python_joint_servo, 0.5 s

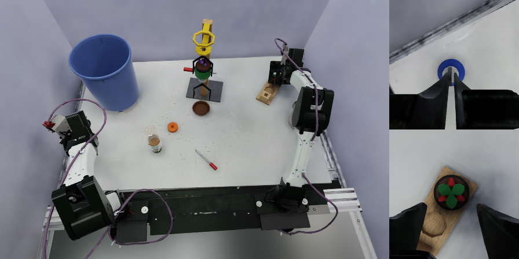R joints -11 134 104 -16 -3 -3, 580 -413 48, 69 -8 -72, -11 -99 0, 79. L joints 20 68 37 -17 -29 -29, 249 475 107, 36 68 -64, 88 -48 -1, 6. Camera -158 35 957, 47 -2 -88, -5 -100 0
right.servo_j([-0.193, 2.343, 1.822, -0.286, -0.057, -0.060])
right.gripper.move(0.079)
left.servo_j([0.347, 1.196, 0.645, -0.292, -0.514, -0.503])
left.gripper.move(0.006)

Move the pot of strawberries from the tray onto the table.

right.servo_j([-0.188, 2.427, 1.924, -0.289, -0.052, -0.055])
left.gripper.move(0.000)
